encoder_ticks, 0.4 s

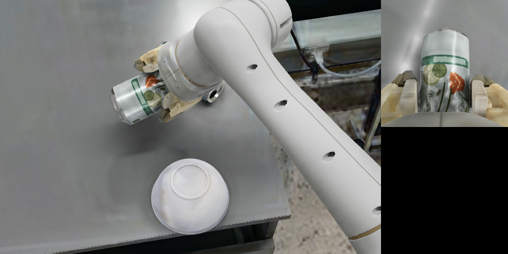R joints 4 32 40 41 -9 83 -86, 704 9 104, 25 46 -85, 83 36 44, 81. Camera 171 22 938, 48 -6 -87, -13 -99 0
2091,2416,2503,2516,1947,2992,1071,81

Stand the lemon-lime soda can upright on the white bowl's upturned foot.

2038,2312,2560,2650,1869,2912,867,74
